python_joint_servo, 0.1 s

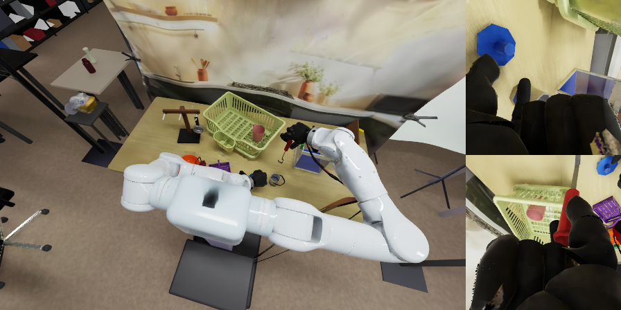R joints -73 -6 76 -122 -15 -25 30, 392 -223 337, -19 33 -93, -87 -50 0, 15, tips 19 -127 204, 13 -160 187, -4 -126 111, 10 -126 101, 20 -115 89. L joints 51 -73 6 -105 107 -1 -45, 312 -119 75, 31 16 -94, 50 -87 1, 36, tips 5 133 199, 13 175 191, -1 135 104, 16 126 89, 28 121 85. Camera -138 -92 1042, 50 12 -86, 24 -97 0
right.servo_j([-1.273, -0.108, 1.330, -2.136, -0.264, -0.431, 0.516])
right.gripper.move(0.015)
right.move_thumb(0.019, -0.127, 0.204)
right.move_index(0.013, -0.160, 0.187)
right.move_middle(-0.004, -0.126, 0.111)
right.move_ring(0.010, -0.126, 0.101)
right.move_little(0.020, -0.115, 0.089)
left.servo_j([0.893, -1.280, 0.104, -1.826, 1.869, -0.010, -0.789])
left.gripper.move(0.036)
left.move_thumb(0.005, 0.133, 0.199)
left.move_index(0.013, 0.175, 0.191)
left.move_middle(-0.001, 0.135, 0.104)
left.move_ring(0.016, 0.126, 0.089)
left.move_little(0.028, 0.121, 0.085)

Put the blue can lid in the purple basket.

right.gripper.move(0.000)
right.move_thumb(0.019, -0.128, 0.204)
right.move_index(0.012, -0.160, 0.187)
left.servo_j([0.902, -1.303, 0.105, -1.805, 1.864, -0.009, -0.801])
left.gripper.move(0.035)
